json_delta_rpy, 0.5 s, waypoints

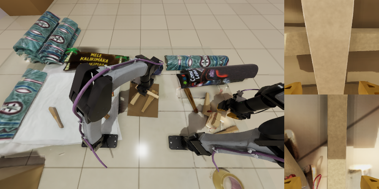R 175 -487 59, -3 5 -100, -57 -82 -2, 52. L 316 -13 44, -5 -7 -100, 87 -50 -1, 49. Camera 60 6 563, 40 1 -92, 2 -100 0

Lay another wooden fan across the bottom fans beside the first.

{"right": {"position": {"x": -18.8, "y": 10.0, "z": -38.4}, "rotation": {"roll": -2.3, "pitch": -1.5, "yaw": 1.4}}, "left": {"position": {"x": 20.8, "y": 66.5, "z": 90.1}, "rotation": {"roll": 1.1, "pitch": -0.5, "yaw": -10.7}, "grip": 0.54}}
